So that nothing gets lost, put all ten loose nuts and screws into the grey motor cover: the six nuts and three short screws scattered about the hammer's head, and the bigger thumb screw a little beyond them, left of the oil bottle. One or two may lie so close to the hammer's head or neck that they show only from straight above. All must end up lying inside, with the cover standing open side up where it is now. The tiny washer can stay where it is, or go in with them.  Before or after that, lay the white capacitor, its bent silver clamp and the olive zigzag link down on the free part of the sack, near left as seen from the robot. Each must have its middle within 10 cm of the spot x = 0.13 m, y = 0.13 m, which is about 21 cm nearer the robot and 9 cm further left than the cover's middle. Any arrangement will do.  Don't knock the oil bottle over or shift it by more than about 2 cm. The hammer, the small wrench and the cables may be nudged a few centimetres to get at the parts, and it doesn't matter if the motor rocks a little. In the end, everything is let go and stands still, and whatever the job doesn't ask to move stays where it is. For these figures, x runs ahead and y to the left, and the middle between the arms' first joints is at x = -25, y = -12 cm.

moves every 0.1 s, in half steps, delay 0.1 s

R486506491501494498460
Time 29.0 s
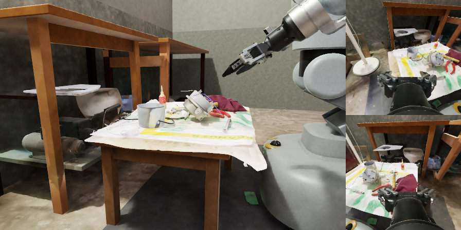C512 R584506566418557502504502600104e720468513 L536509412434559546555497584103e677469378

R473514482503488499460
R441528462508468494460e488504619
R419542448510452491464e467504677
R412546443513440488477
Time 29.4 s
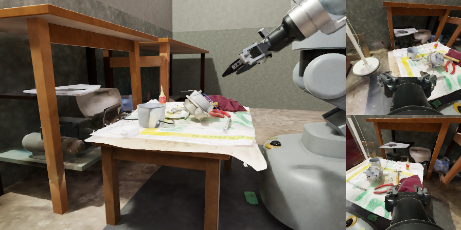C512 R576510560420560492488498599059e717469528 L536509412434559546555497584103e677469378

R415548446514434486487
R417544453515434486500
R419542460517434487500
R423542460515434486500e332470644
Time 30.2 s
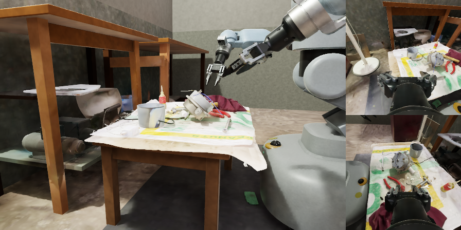C512 R545527538467579448410492544041e659467584 L536509412434559546555497584103e677469378

R402540453515436488500
R397542451515442488500e285478453
R397546449513448488500e294458435
R414542461510470491500
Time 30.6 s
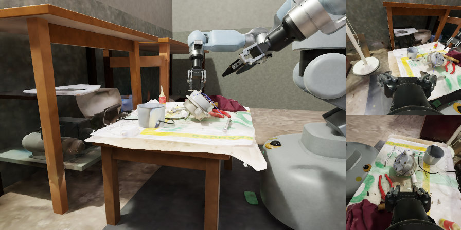C512 R525535525498585447400497498041e618469577 L536509412434559546555497584103e677469378

R431536473506492496500
R459528490
R472516490e465472492
R485508499e481474506
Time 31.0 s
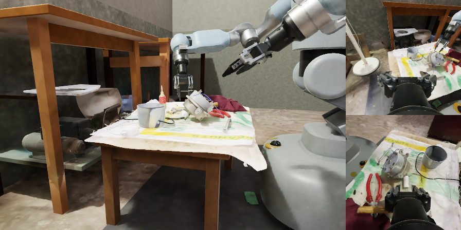C512 R513541518505586450401500489041e598466567 L536509412434559546555497584103e677469378

R497504509
R500502506
hold
hold
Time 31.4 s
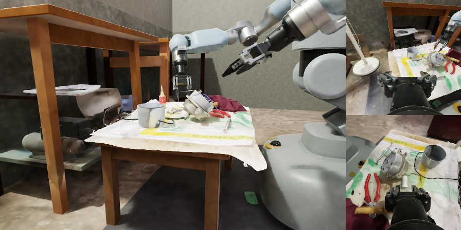C512 R512542519505587450401500489041e596463567 L536509412434559546555497584103e677469378

hold
R501512498
R501524496
R507546481501496498500
R511562470501494498500e483502481
R511556470e486500486
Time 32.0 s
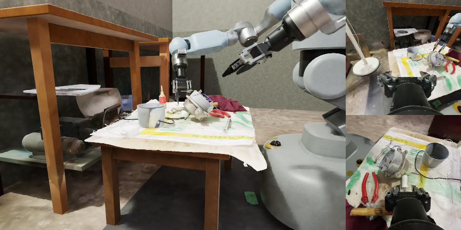C512 R512548516506587450401499487041e596464565 L536509412434559546555497584103e677469378

R507544486
R500524489
R504518489
R504514495
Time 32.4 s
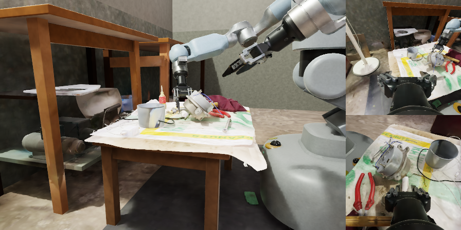C512 R513555512506587451401500486041e594464563 L536509412434559546555497584103e677469378

R504512495e493490502
R503508497e492488504
R501502504
R497498503
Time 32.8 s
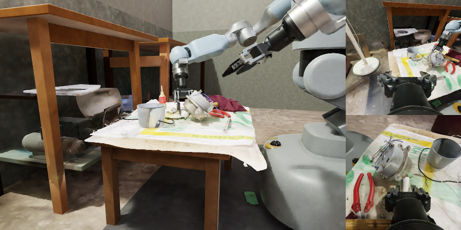C512 R514557511507587451401500486041e593464563 L536509412434559546555497584103e677469378

hold
hold
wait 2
R500500500500500500460
R500500500500500500460
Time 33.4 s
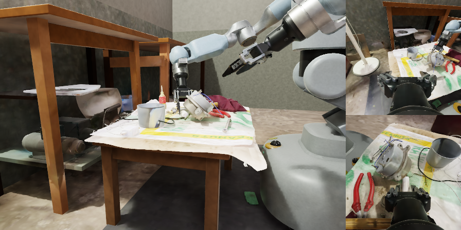C512 R514557512507587451401500486035e593463563 L536509412434559546555497584103e677469378

R500500500500500500471
R500500500500500500475
R500500500500500500475
R500500500500500500475
R490486503
R481472506
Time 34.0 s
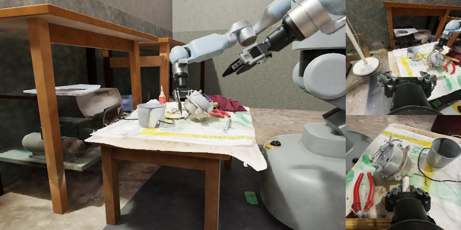C512 R513556512507587451401500486026e593463563 L536509412434559546555497584103e677469378

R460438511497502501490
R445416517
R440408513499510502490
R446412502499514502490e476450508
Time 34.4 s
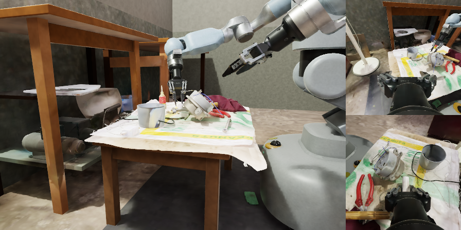C512 R506544514506586450401500489025e588458563 L536509412434559546555497584103e677469378

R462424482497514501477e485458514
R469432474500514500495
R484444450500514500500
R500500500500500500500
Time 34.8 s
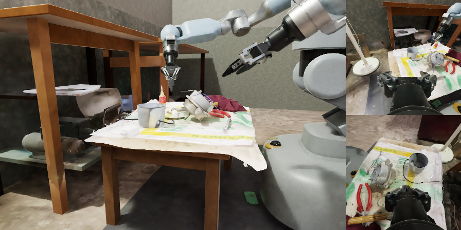C512 R498530511500586449400500501000e586451565 L536509412434559546555497584103e677469378

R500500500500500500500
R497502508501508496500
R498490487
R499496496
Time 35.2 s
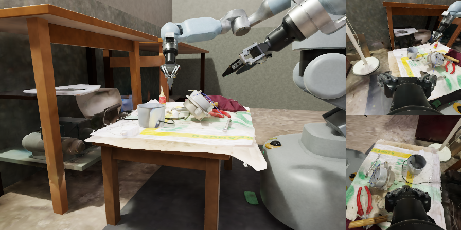C512 R497529510499586449400501502000e586450565 L536509412434559546555497584103e677469378

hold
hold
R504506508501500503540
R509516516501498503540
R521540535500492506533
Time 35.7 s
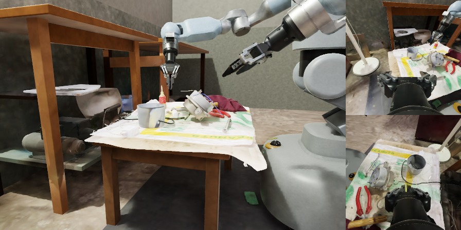C512 R497529511498586449400499502017e587451566 L536509412434559546555497584103e677469378

R529556549500488513514
R533558552502490511500e537510534
R529548538501490509500e527504525
R518530521501492504500
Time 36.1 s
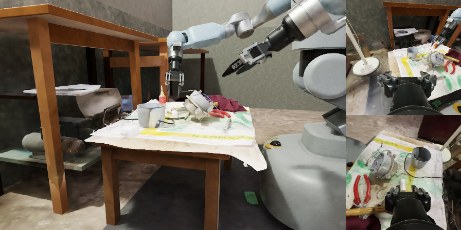C512 R502538520495586449401491495040e592453571 L536509412434559546555497584103e677469378

R513522517
R506512506
R505508504
R504506501
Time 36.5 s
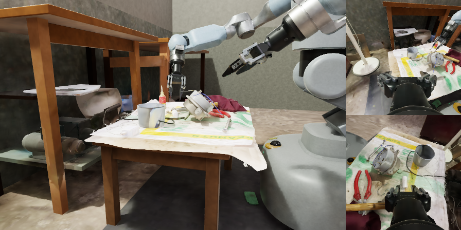C512 R503541522495586449401490492040e594453572 L536509412434559546555497584103e677469378

R504506501
R504506501
R504506501
R504504501
hold
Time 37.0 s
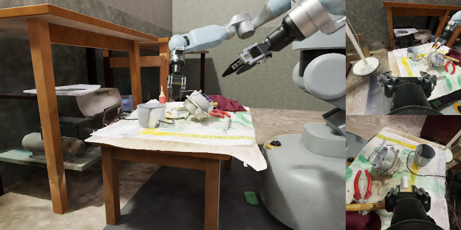C512 R504541522495586449401490492040e594453572 L536509412434559546555497584103e677469378

hold
hold
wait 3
R498512493
R498524489
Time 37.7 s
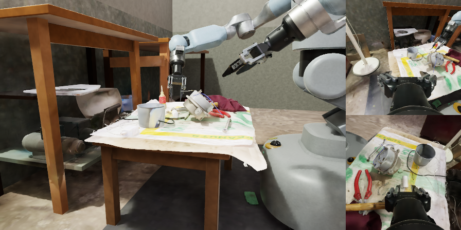C512 R504542522495586449401490493040e594454571 L536509412434559546555497584103e677469378

R499546474
R497562467
R499558468
R500546477
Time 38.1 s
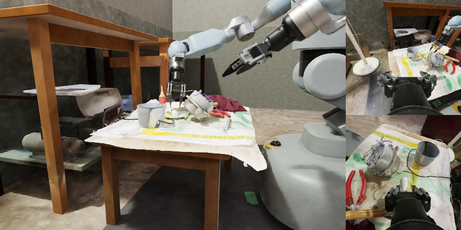C512 R503551517495586449401490492040e592457567 L536509412434559546555497584103e677469378

R498528489
R501518492
R499510497
R499508497
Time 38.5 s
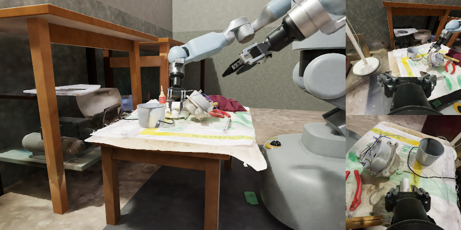C512 R503556514495586449401490492040e590460564 L536509412434559546555497584103e677469378

R499506497
hold
hold
hold
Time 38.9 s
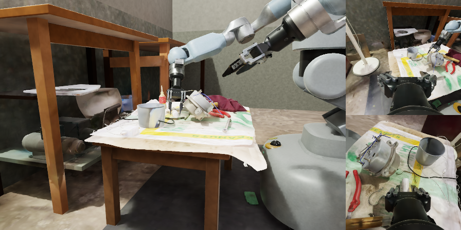C512 R503557513495586449401490493040e590460563 L536509412434559546555497584103e677469378

hold
R500500500499500502460
R500500500499500502460
R502498501500500500471
R500498500500500500474
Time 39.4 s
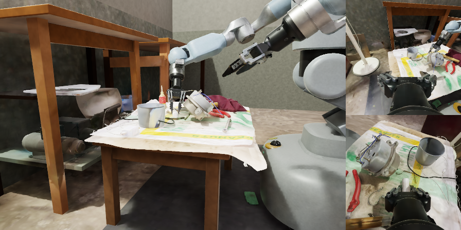C512 R503557513494586449401489493027e590460563 L536509412434559546555497584103e677469378

R500498500500500500474
R500498500500498500474
R497484490
R493470483
R482432455499502502490
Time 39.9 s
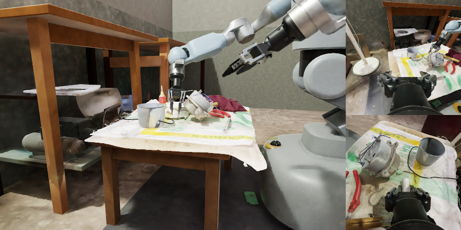C512 R503556513495586449401490492027e590460563 L536509412434559546555497584103e677469378

R473404437
R471388422495504502490
R471390420495510502490
R485404418495512502490
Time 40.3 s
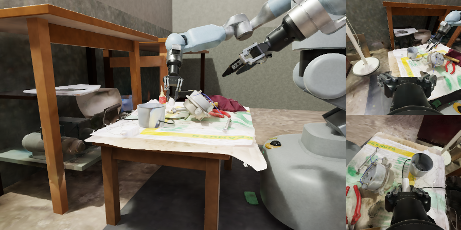C512 R498540501493586449401490498027e589456564 L536509412434559546555497584103e677469378

R490412414495512502490
R502430410495514502490
R509440403495514502490
R527462395495512502490e507532481
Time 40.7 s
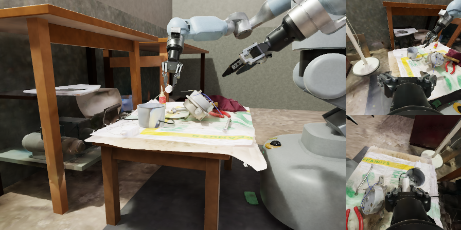C512 R496525485486584448401489510027e588455564 L536509412434559546555497584103e677469378

R534478391495514502490e511544476
R546498389494514500490
R550510390494514500490
R548528400494514500490
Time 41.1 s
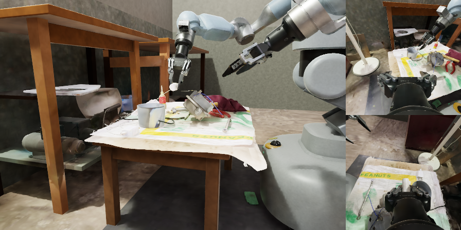C512 R502523465479583449403489522027e589461560 L536509412434559546555497584103e677469378

R545538408494512500490
R530564439501512503490
R531580443501510503490
R529592442496510499490e507548458
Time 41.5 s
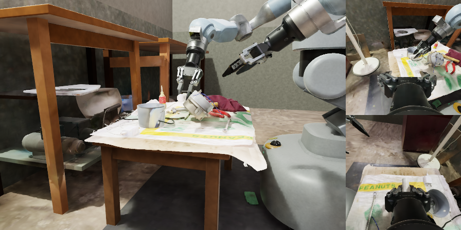C512 R509532448472581448406488532027e586459558 L536509412434559546555497584103e677469378

R523602453497510497490e505544455
R509590474501506498490
R509576482
R498550493
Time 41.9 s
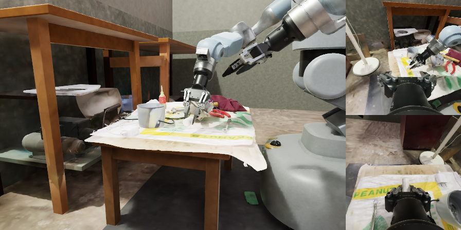C512 R513550439470580448408490537027e587468550 L536509412434559546555497584103e677469378

R499536497
R498516499e491492495
R500504500e491488501
R497498503
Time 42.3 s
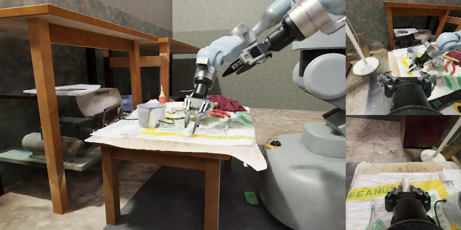C512 R514556438470580448408490537027e587469547 L536509412434559546555497584103e677469378

hold
hold
R498496499
R498496499
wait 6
R500498500500500500514
R499498502500500500509
R502484511500500500508
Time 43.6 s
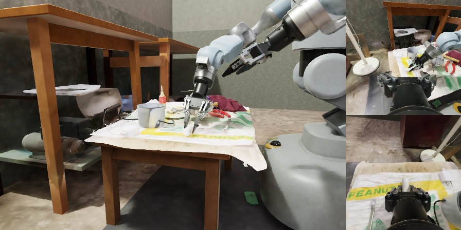C512 R513556438470580448408490537031e586468548 L536509412434559546555497584103e677469378

R503470522
R505434544500502500500e498454559
R513404560500504500500e502436577
R512392574502508501500
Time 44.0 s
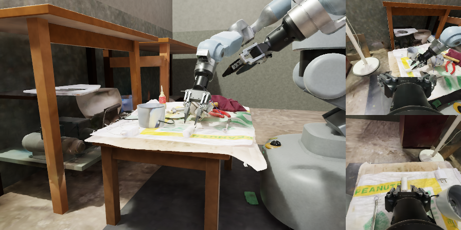C512 R515547445470581449408491539035e587462555 L536509412434559546555497584103e677469378

R519396571499510497500
R522408576499514497500
R522424588503514499500e515390577
R532444594503514497500
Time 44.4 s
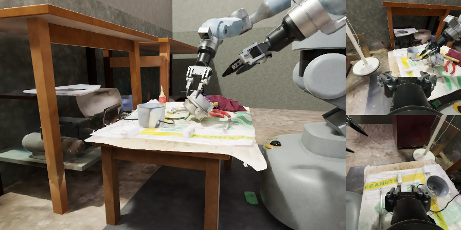C512 R518528461467581452413493548035e590447572 L536509412434559546555497584103e677469378

R533456599503516497500
R542474604502518494500e565446568
R544484609500520494500e577452565
R544498615500520494500
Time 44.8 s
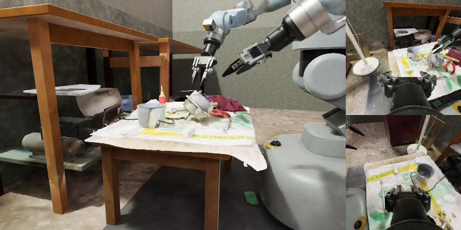C512 R525520482464583458419495559035e601433586 L536509412434559546555497584103e677469378

R545508618502520494500
R540524608502520494500
R534532595500518494500
R527550584500514494500e548482519
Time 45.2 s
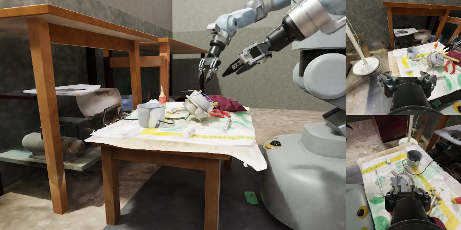C512 R532522505462585464429498570035e618429596 L536509412434559546555497584103e677469378

R523562578501512496500e531484513
R512576574501512496500
R506586566502512494500
R501590551501508496500
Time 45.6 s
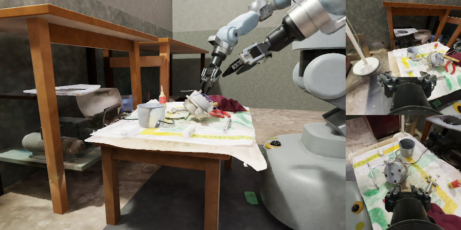C512 R535534519461586467435499576035e624428598 L536509412434559546555497584103e677469378

R500586536
R499564525
R502544518
R499520508
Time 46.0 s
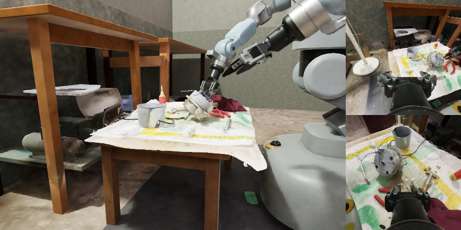C512 R535548525460586468437499577035e623432597 L536509412434559546555497584103e677469378

R504510506e492496497
R504504501e494494500
R501502504
hold
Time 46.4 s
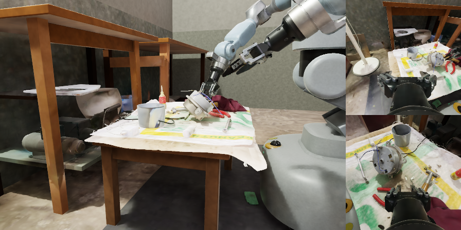C512 R535550526461586468437500577035e622432597 L536509412434559546555497584103e677469378

hold
R495516496501506498484
R491528490501512498484
R491536484500506500489
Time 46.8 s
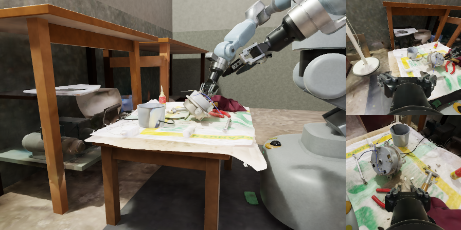C512 R534551525460587470439500579027e620433596 L536509412434559546555497584103e677469378

R489538488
R489528496
R494520500
R496514501
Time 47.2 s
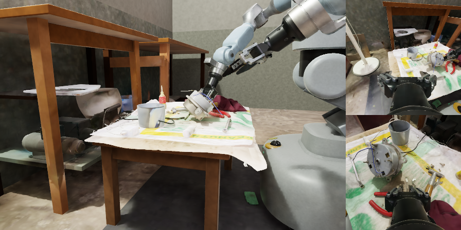C512 R532557522460586470440500580020e617437594 L536509412434559546555497584103e677469378

R497512501
R499508502e491496497
R499504502e492494497
hold
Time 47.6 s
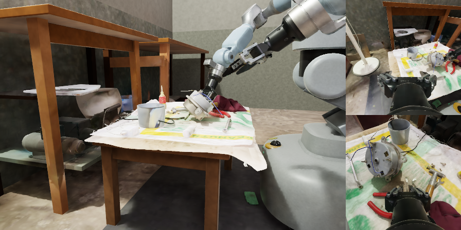C512 R532558522460586470440500580020e615437593 L536509412434559546555497584103e677469378

R499500504
hold
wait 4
R499502502500502500480
R499502502500502500480
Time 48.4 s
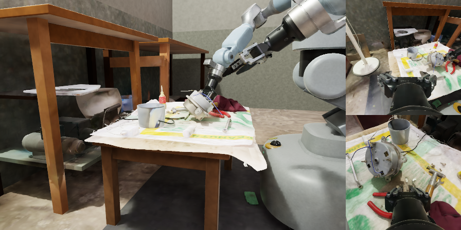C512 R531558522459586470440500580016e615437593 L536509412434559546555497584103e677469378

R502500501500500500489
hold
hold
hold
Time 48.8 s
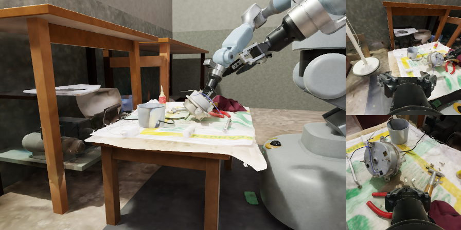C512 R531558523459586471441499581002e615437593 L536509412434559546555497584103e677469378

R504486495
R506472496
R506452494
R509438493
R505450491
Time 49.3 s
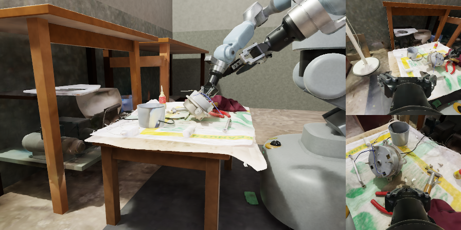C512 R533552523460587471441499581002e617434595 L536509412434559546555497584103e677469378

R503466492
R501484496
R499492497e494490500
R498496499e492492499
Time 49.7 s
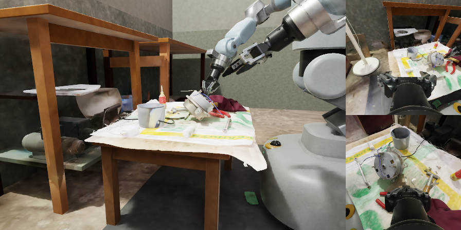C512 R534547522459587471441499580002e620431596 L536509412434559546555497584103e677469378

hold
hold
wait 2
R500482494
R501466492
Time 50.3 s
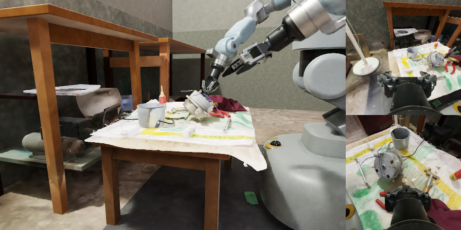C512 R534546522459587471441499580002e619430596 L536509412434559546555497584103e677469378

R501432485
R500410481
R498406463
R500416453e485460499
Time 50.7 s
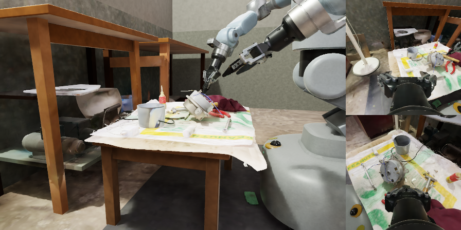C512 R535533519460587471441500581002e621425597 L536509412434559546555497584103e677469378

R502432435500500500499e465464490
R501446426
R504468412
R501482407
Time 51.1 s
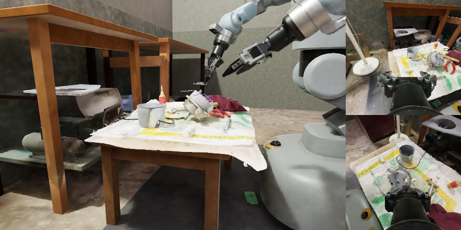C512 R535521506459587472442499581002e614420595 L536509412434559546555497584103e677469378

R504504387498500499499e406506448
R503516374e391514431
R503528374
R498534374
